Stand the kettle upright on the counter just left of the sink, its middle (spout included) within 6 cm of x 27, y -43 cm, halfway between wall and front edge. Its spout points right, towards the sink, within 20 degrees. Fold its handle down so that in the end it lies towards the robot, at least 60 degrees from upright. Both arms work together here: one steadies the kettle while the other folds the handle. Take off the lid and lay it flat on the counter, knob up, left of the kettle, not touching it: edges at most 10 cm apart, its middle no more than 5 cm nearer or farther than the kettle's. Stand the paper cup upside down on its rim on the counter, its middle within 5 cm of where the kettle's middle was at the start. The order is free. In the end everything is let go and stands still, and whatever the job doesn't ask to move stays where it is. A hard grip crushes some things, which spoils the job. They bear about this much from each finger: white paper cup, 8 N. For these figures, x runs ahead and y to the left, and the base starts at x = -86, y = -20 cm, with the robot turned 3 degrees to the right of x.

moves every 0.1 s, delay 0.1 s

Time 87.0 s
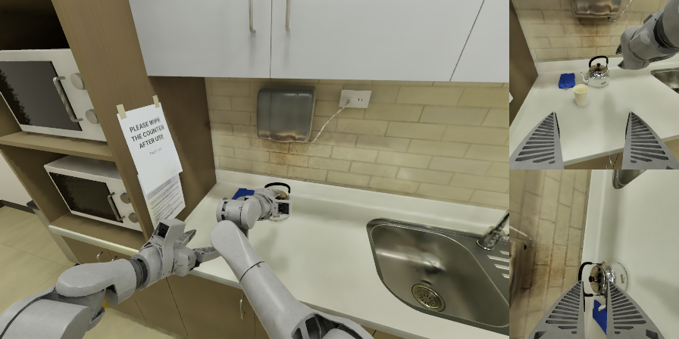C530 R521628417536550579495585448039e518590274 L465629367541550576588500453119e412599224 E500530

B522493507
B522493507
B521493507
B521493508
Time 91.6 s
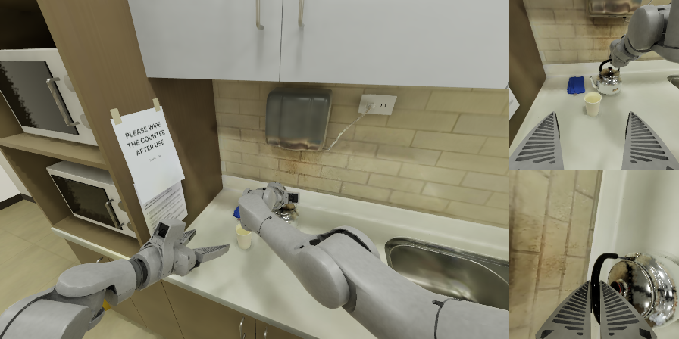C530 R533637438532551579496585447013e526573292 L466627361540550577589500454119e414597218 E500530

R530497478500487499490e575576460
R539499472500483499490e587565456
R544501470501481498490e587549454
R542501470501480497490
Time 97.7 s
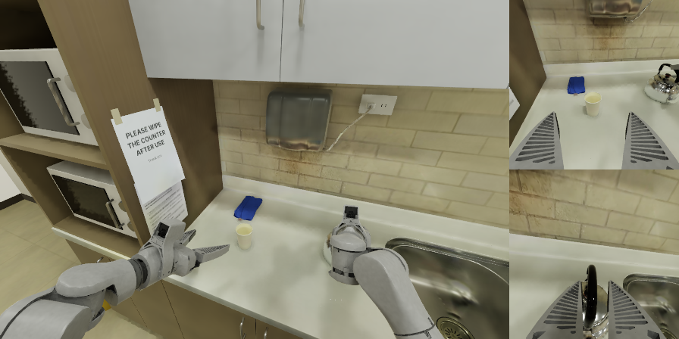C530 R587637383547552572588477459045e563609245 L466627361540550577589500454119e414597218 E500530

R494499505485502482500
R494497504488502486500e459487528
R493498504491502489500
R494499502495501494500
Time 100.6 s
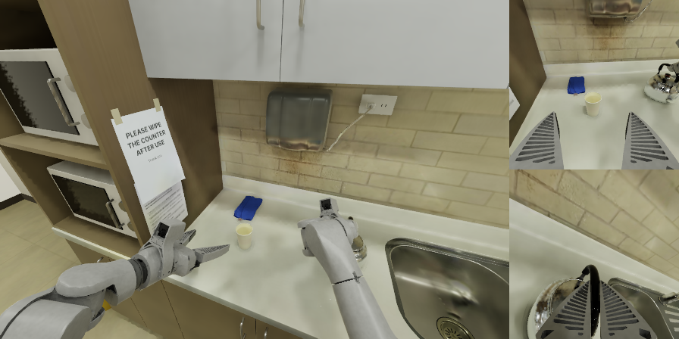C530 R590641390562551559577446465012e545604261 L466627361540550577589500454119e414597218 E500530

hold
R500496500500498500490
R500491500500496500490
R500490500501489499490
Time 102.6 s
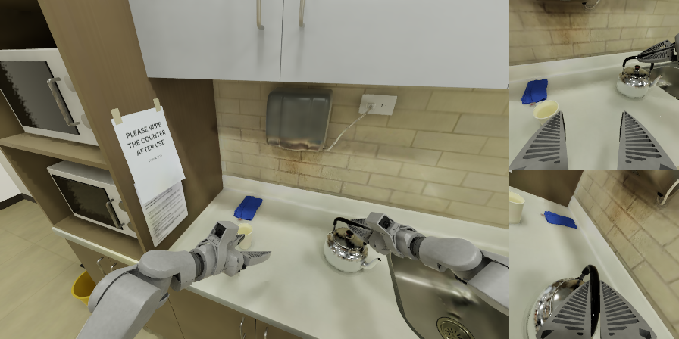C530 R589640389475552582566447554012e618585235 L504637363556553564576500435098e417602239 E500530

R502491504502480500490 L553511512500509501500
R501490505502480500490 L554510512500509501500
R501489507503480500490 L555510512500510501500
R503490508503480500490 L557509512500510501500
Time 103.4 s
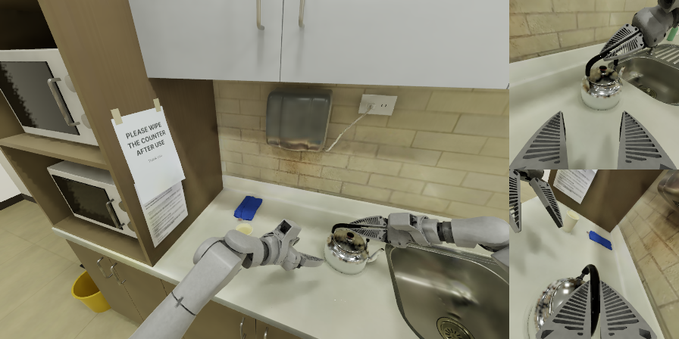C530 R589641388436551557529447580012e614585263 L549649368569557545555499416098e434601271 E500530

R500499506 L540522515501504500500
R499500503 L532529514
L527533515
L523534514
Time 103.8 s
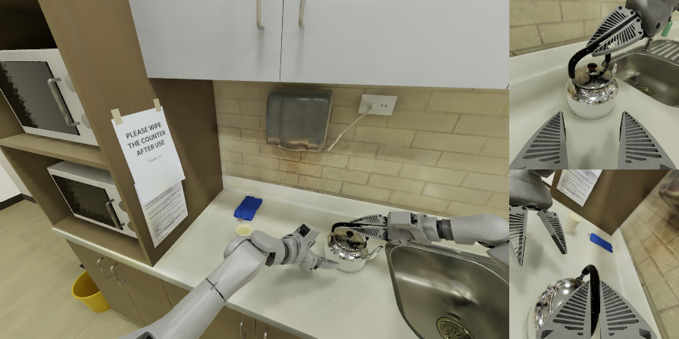C530 R589645388435550557527446580012e611589268 L564664372571557541550500413098e444603280 E500530

L522533514
L520524512
L518515511
L514506509
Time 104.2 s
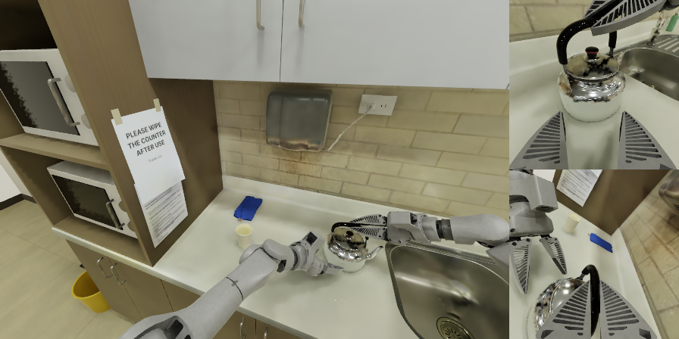C530 R589645388435550557527446580012e610589268 L572676376571557541550499413098e453599285 E500530

L511503507
L506500504
L503499502
hold
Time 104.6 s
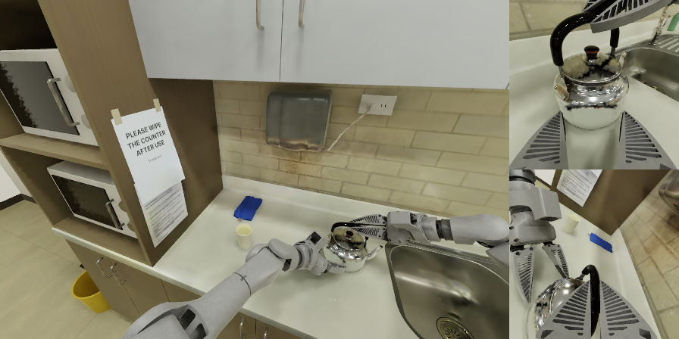C530 R589645388435550557527446579012e610589268 L575678378571557541550500413098e458596288 E500530

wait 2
L501500501
L503500502
L503500503
L504500503
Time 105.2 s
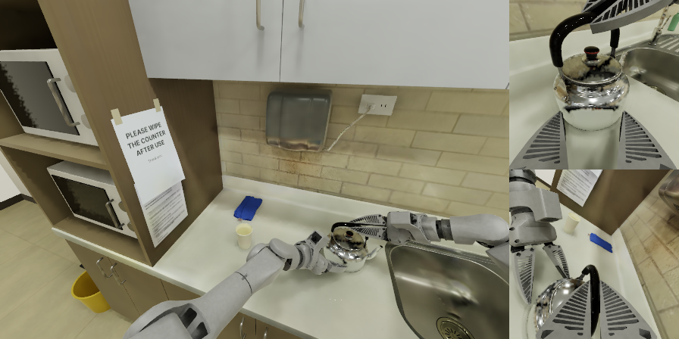C530 R589645388435550557527446579012e610589268 L576678379571557541550500413098e459596289 E500530

L504500504
L505499504
L504499503
L504499502
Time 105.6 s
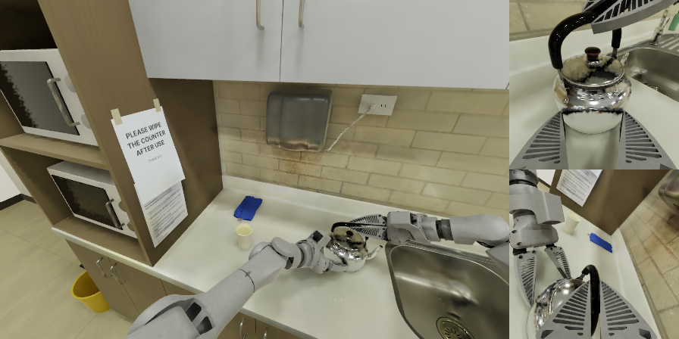C530 R589645388435550557527446579012e610589268 L577678380571557541550500413099e460594291 E500530

L502498501e500495506
L501498500e499496505
L501498500
L502498501
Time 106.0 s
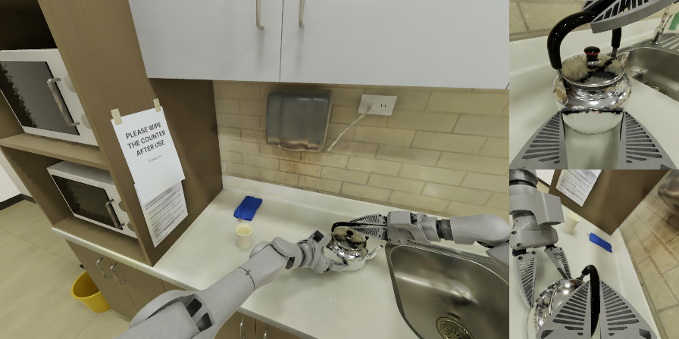C530 R590645388435550557528446579012e610589268 L577678380571557541550500413100e460593292 E500530

L502499500
L501499500
hold
hold
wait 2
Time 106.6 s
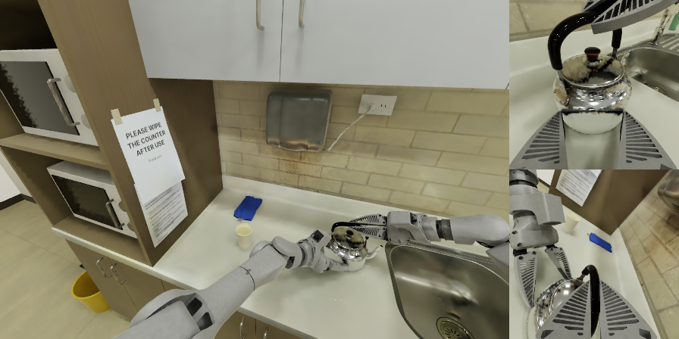C530 R590645388435550557528446579012e610589268 L577678380571558541550500413100e461593292 E500530

hold
hold
R499501499499500500514
R499501499499500500512 L500500500
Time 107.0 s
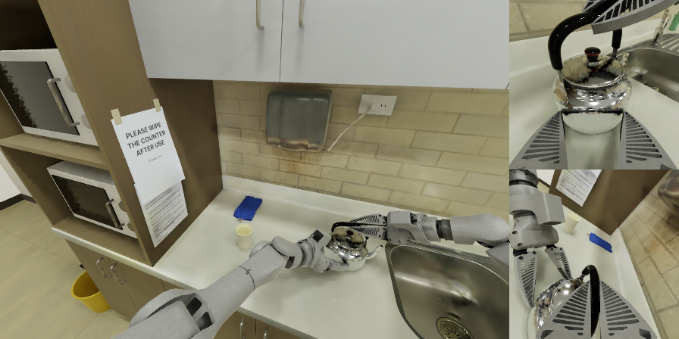C530 R589645388435550557528446579012e610589268 L577678380571557541550500413100e461593292 E500530

R500500499500500500511
R502500500
hold
R502499501
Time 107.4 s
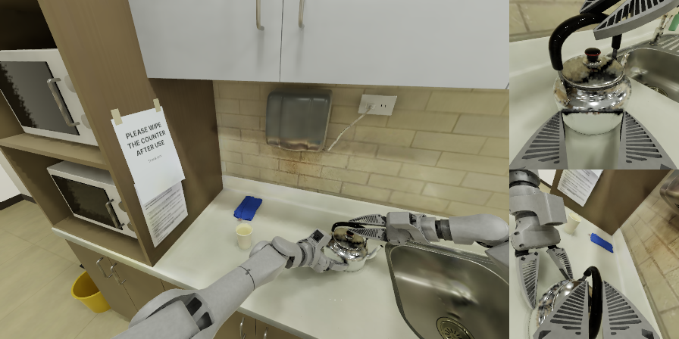C530 R589645388435551556527446580022e611589267 L577678380571557541550500413100e460593292 E500530

hold
R500500497502500499500
R498500493503500499500
R495505483505499498500
R493509477508499497500
R492516473509499496500
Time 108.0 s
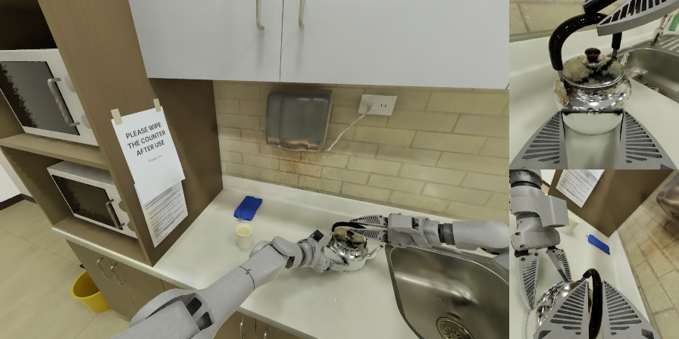C530 R588644386436547561527440575022e613590261 L577677380571557541550500413100e461593292 E500530

R491520471508499496500
R492523472508499496500
R492524475508499496500
R493525479508499497500
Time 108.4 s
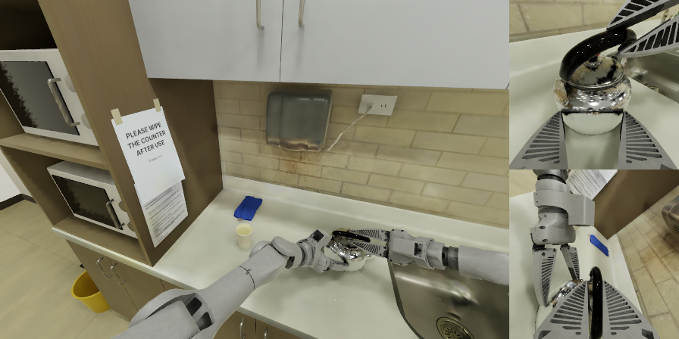C530 R586650377438542567523428566022e614592249 L577677380571557541550500413100e461593292 E500530

R493524483509500498500
R495520489507500498500
R495517492505500499500
R497511496504500499500
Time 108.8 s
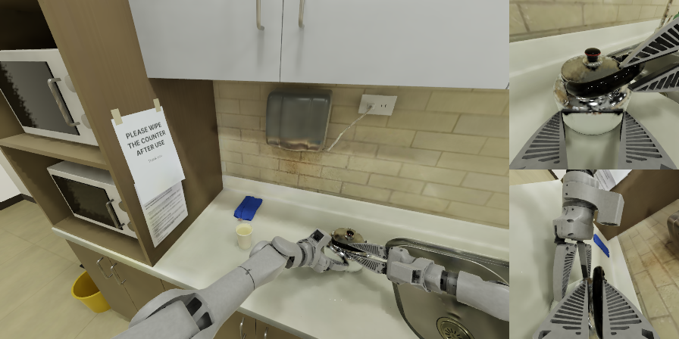C530 R584658372440536571520421558022e611595245 L577677380571557541550500413100e461593292 E500530

R497508498503500499500
R498504499
R498502500
hold
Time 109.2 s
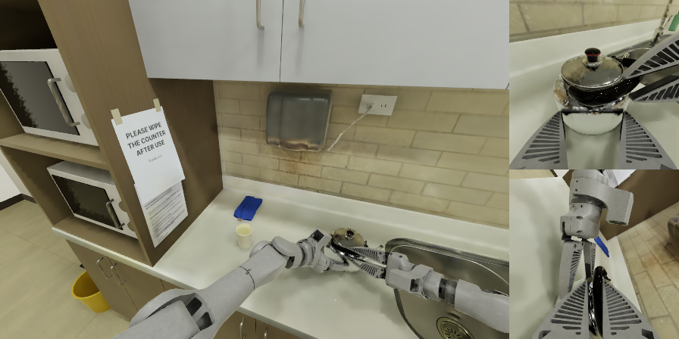C530 R584660371440534572519419555022e609597245 L577677380571557541550500413100e461593292 E500530

hold
hold
hold
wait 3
R499497494500500500512 L493494496
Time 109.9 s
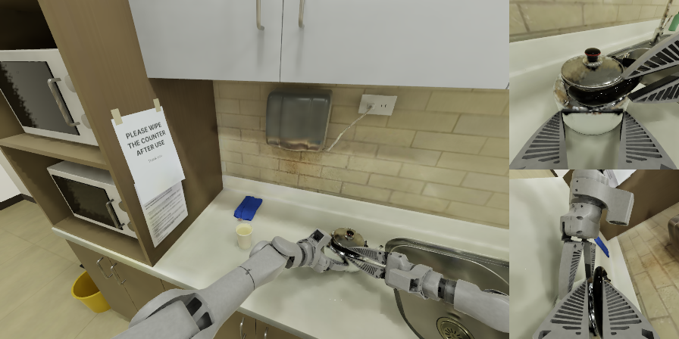C530 R584660371440534572519418555022e610597244 L577677380571557541550500413100e460593292 E500530

R499493489500500500512 L486487492
R501490485498502502519 L473483486
R501490483496503503514 L464480482
R503493489492507505508 L456481482499497501500
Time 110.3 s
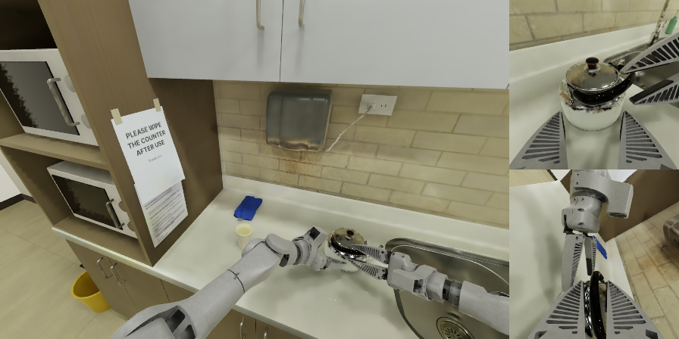C530 R583652369440533573521419555040e613591240 L571666378571556542550500413100e451594287 E500530

R506496497488510507500 L452484484499494501500
R507499500486512509500 L445488486500491500500
R507498502487512509500 L441490487500489500500
R506498502487512509500 L439493487499488501500
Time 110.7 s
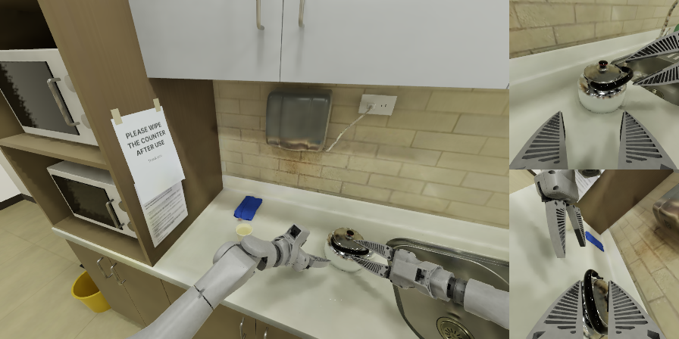C530 R586648369447538576538431561044e616587230 L552657374568556548558501418100e436600274 E500530

R506497502486512510500 L440493486499488500500
R506497502486512510500 L440493488500488500500
R506497503486512509500 L440495489499487500500
R506497503487512509500 L441499496499486500478
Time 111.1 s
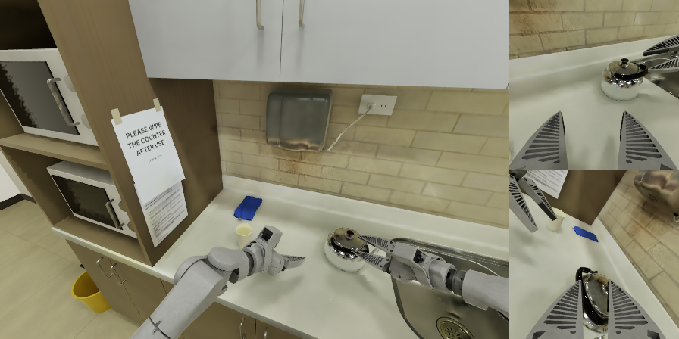C530 R589645372455544577558449563044e618584225 L528652371559555560571501430100e426603257 E500530

R505497503487512510500 L443503502500486500478
R505496503486512510500 L443507509500484500491
R506495504487512509500 L444508515500483499500
R505494504487512509500 L445508518500483499500
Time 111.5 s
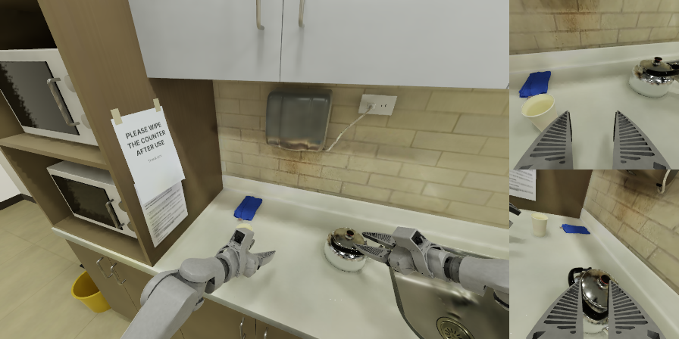C530 R591643374462552576575469559044e620582225 L504652374544554571585501447076e423604244 E500530

R506493506487512510500 L444508519500483499500
R506491507488512510500 L454508516500486499500
R507489508488513509500 L465507512500489499500
R505490507490510507500 L482505506500494500500
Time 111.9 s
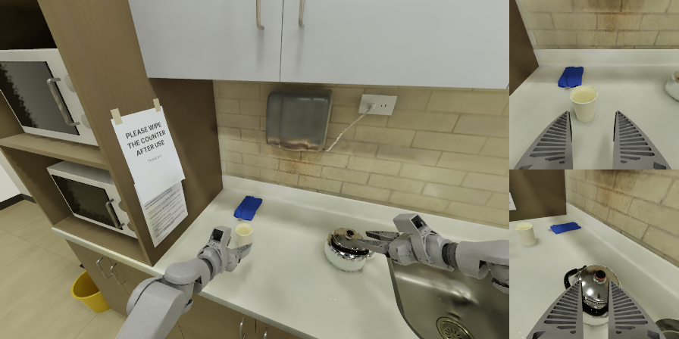C530 R594641375467561572587491548044e620582230 L484654382529553580594500465076e425605239 E500530

R504491506493507506500 L494503501
R502494505497504503500 L498502500
R502497503 L498502500
L498502500
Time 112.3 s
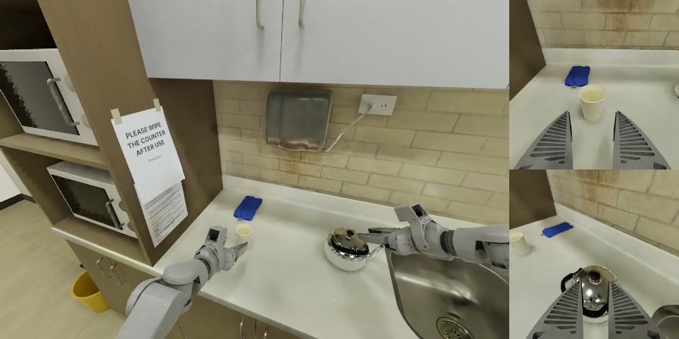C530 R596639378470565570592499540044e621582235 L482654383527553580595500468076e426606238 E500530

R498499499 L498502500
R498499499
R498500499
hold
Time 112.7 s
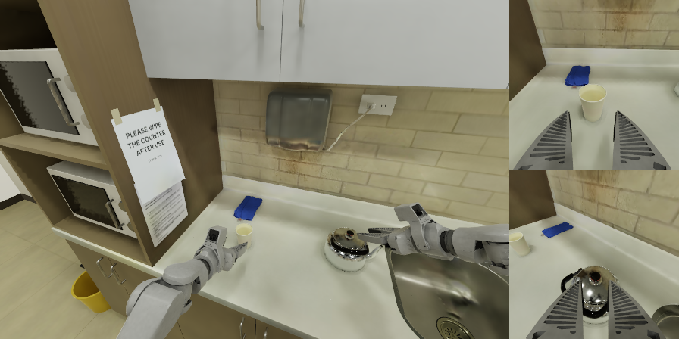C530 R595639377470565570592500540044e620583236 L482655383526553580595500469076e426606239 E500530

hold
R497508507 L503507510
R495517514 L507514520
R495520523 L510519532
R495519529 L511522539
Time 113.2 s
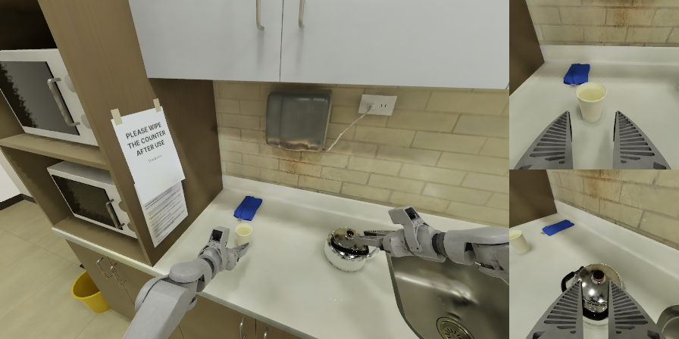C530 R593649378469566569592501540044e618588237 L484663386527554580595500468076e427610243 E500530

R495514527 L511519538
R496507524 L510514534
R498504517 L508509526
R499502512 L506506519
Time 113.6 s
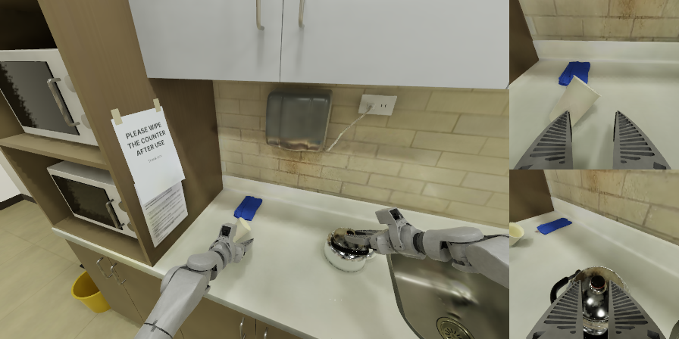C530 R590651388469565569592501540044e616588245 L487668400526554580595500469076e432606255 E500530

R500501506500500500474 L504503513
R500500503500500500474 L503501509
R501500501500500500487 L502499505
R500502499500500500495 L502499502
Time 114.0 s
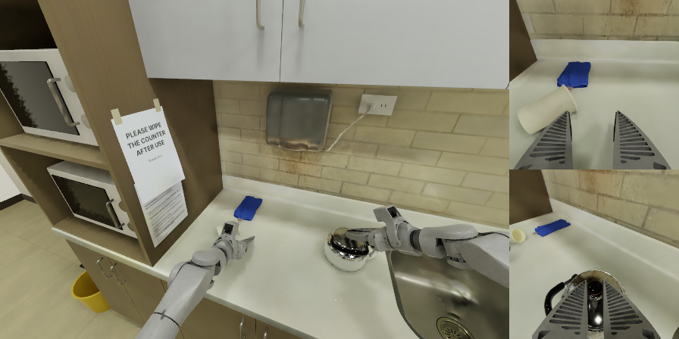C530 R590651390469565570592501540024e615588248 L488670404526553580595500469076e434605260 E500530

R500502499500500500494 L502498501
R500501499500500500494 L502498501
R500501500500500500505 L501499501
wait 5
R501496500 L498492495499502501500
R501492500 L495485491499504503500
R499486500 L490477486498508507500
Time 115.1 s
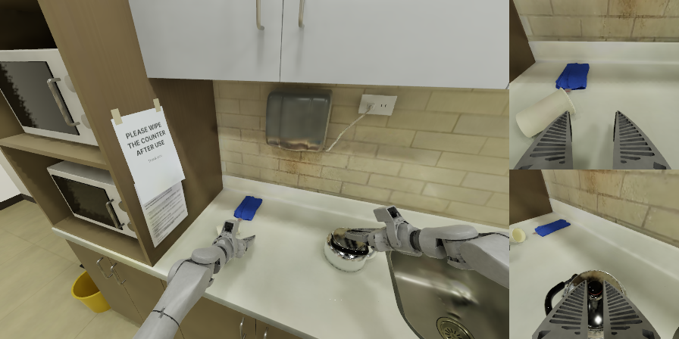C530 R591651390469565570592501540024e615589248 L489667404527554580594501467076e432605260 E500530

R496483500 L486475483497510509500
R488485503500504500500 L482480490497511511492
R480489506500507500500 L480486498497512511492
R464492510500509501500 L476493506497513512500
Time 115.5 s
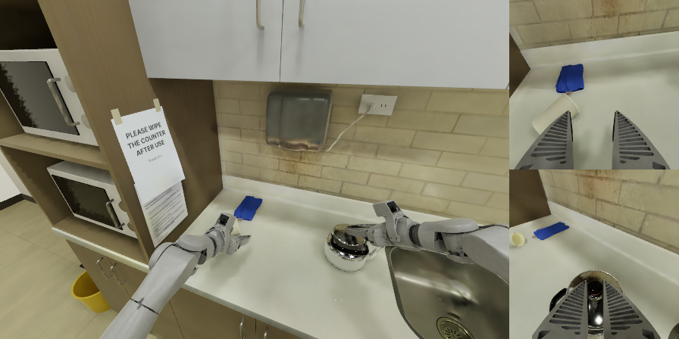C530 R588646391472565571593500536024e613590248 L484659398532560573588510453071e422600262 E500530

R456494513500512501500 L474496511498514513500
R448494515500513501500 L471499514498514514500
R446494516501513501500 L471498516498513513500
R446494516501513502500 L471496517498513513500
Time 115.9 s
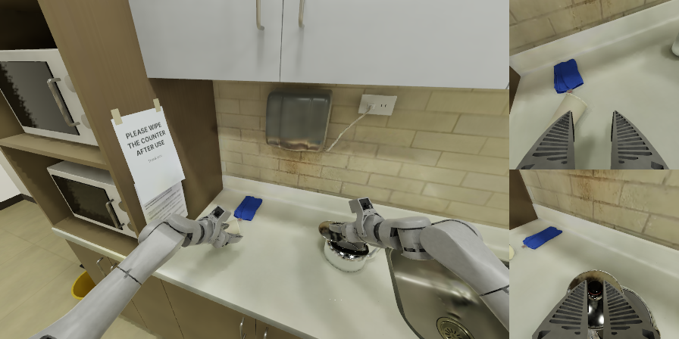C530 R573646395486566574598499519024e598599254 L477660400535569563573521435068e411589274 E500530

R448496515501513502500 L472496517498514513500
R457504514501512502500 L472494517498514513500
R465514511501510502500 L472494518498513512500
R478527508500508501500e473503499 L474493518498513512500
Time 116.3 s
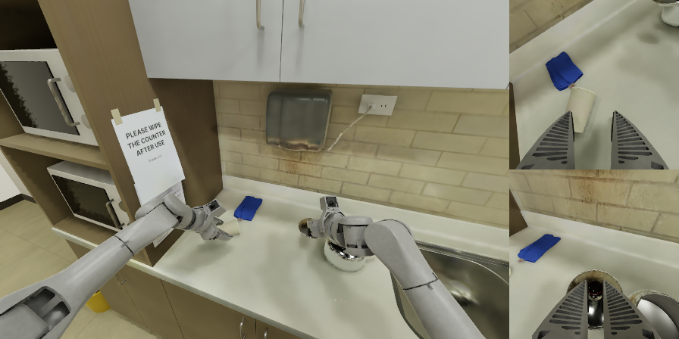C530 R556648400499565576600499502024e575607259 L468661404534578552553529421068e407577286 E500530

R485535506500507501500 L475493518499513512500
R494539505500506500500 L479492516499511510500
R495541503500505501500 L484493513499509508500
R497536501500504501500 L492494509500504504500
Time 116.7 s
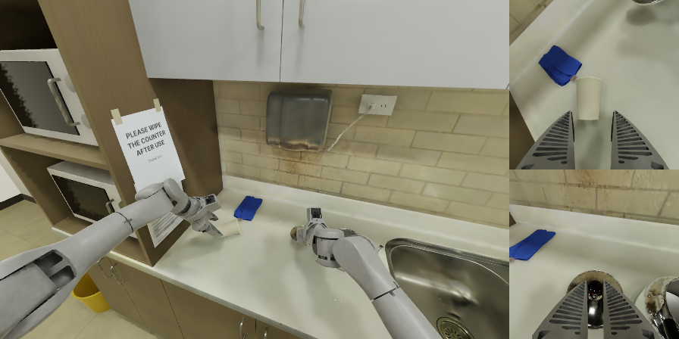C530 R550662402505565576600500493024e566608258 L459661409530585543534533412068e407567295 E500530

R497529500500503500500 L498495506
R498519500
R499513501
R500507501
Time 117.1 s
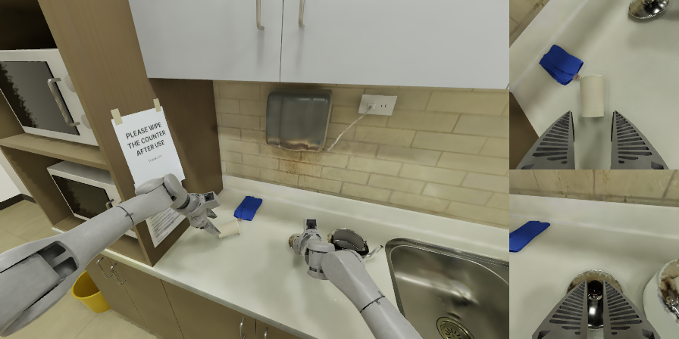C530 R550673402508565575599500489024e564608257 L458659410529586543531534411068e408565297 E500530

R499504501
R499501502
hold
hold
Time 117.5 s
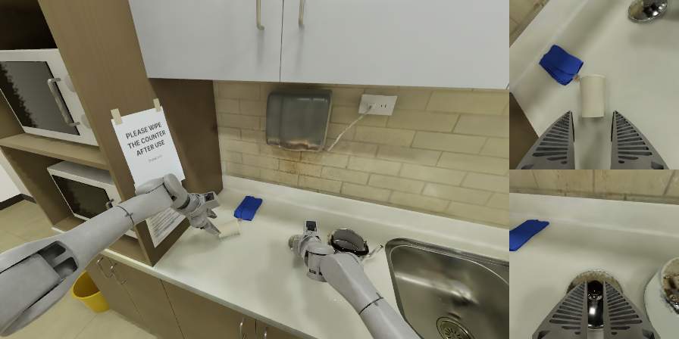C530 R550674403508565575599500489024e563608257 L458659410529586543531534411068e408565297 E500530

hold
hold
R499501500500500500522 L502509504
R500501500500500500522 L505518509500498500500
R500493495500500500516 L509526512
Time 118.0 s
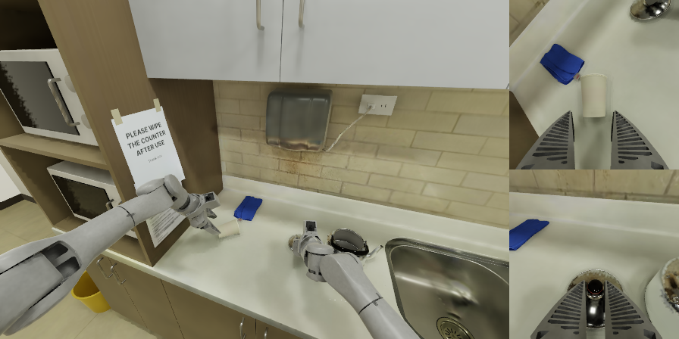C530 R549675402508565575599500489036e563608257 L458661412528586543532534412068e410565298 E500530

R500486491 L512528513500499499500
R500480481 L512526512
R500476474 L511523511
R500473464 L509516509
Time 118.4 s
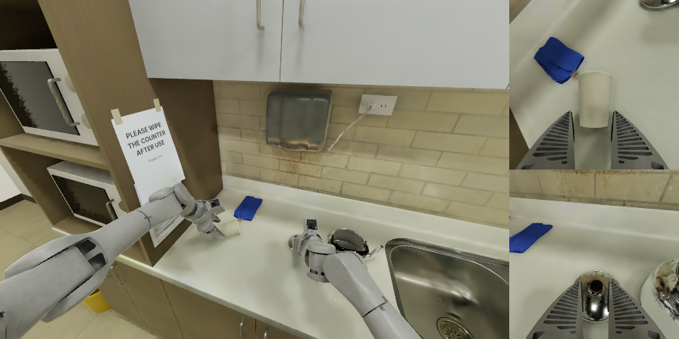C530 R548668398508565576599500489045e564609253 L461672417528585544534534412068e418567303 E500530

R501472457 L508510507
R501473451 L505506504
R500473449e491501456 L504505502
R500473448e486498455 L502503501
